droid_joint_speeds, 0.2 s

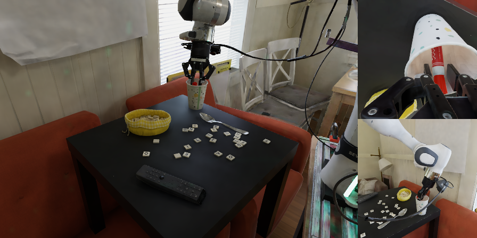R joints 14 30 -43 -107 41 110 -143, 549 -168 98, -6 36 -93, -99 -11 2, 28. Camera 184 660 447, 41 -77 -48, -88 -47 1

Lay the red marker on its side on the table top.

[-0.01, 0.00, 0.00, 0.00, 0.02, 0.00, -0.02, 0.68]
